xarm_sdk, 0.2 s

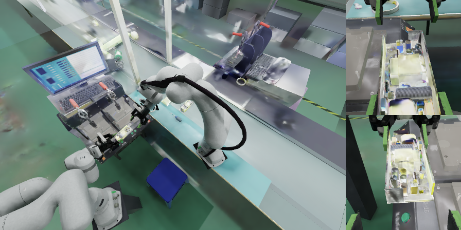R 396 48 71, -32 85 -42, 94 35 0, 87. L 349 185 57, 32 -87 -37, -94 -35 0, 61. Camera -204 11 1035, 47 -24 -85, -45 -89 0
right.set_servo_cartesian([396.2, 47.7, 70.6, 180.0, -65.3, 110.5])
right.set_gripper_position(847)
left.set_servo_cartesian([349.0, 184.7, 57.3, 179.6, -68.1, -69.4])
left.set_gripper_position(589)

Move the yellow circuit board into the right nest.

right.set_servo_cartesian([390.2, 70.3, 67.9, 179.5, -64.3, 111.4])
left.set_servo_cartesian([348.0, 184.5, 56.2, 179.5, -68.0, -69.6])
left.set_gripper_position(196)
